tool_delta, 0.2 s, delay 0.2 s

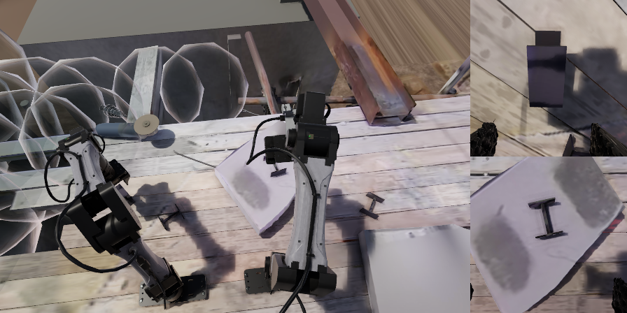R 129 618 395, -4 88 48, 100 0 8, 94. L -400 808 378, 1 100 -2, 71 1 70, 62. Camera 932, -2 85 52, 100 2 0

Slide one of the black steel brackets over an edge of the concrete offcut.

L504500534499502500500
